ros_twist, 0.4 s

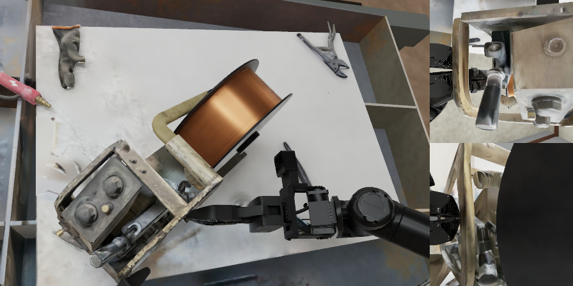R 300 47 185, 4 100 -6, 0 -6 -100, 0. L 207 135 167, 59 -80 -5, 3 -4 100, 0. Camera 166 195 850, 37 -27 -89, -9 -96 26

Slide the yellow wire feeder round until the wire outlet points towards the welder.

right_twist: {linear: {x: 0.021, y: 0.018, z: -0.001}, angular: {x: -0.01, y: 0.00, z: -0.10}}
right_gripper: {position: 0.000}
left_twist: {linear: {x: 0.029, y: 0.028, z: 0.000}, angular: {x: 0.01, y: -0.01, z: -0.11}}
left_gripper: {position: 0.000}
